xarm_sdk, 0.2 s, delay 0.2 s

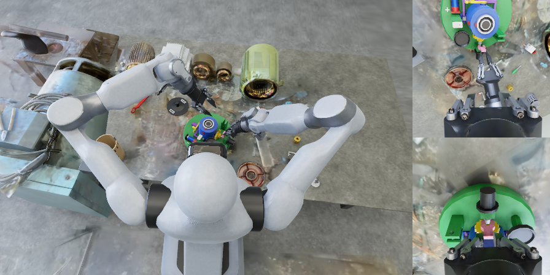R 462 -96 138, 24 43 -87, -87 49 0, 17. L 433 -22 387, -3 -56 -83, 89 -40 24, 42. Camera -170 2 1291, 46 0 -89, 2 -100 1
right.set_servo_cartesian([462.3, -96.3, 138.2, -179.8, 29.7, -119.0])
right.set_gripper_position(165)
left.set_servo_cartesian([433.3, -22.2, 386.9, 164.2, 30.4, 57.6])
left.set_gripper_position(394)

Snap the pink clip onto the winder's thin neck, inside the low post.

right.set_servo_cartesian([461.2, -98.0, 130.2, -179.9, 29.8, -119.2])
right.set_gripper_position(0)
left.set_servo_cartesian([433.6, -22.3, 387.0, 164.2, 30.4, 57.6])
left.set_gripper_position(399)
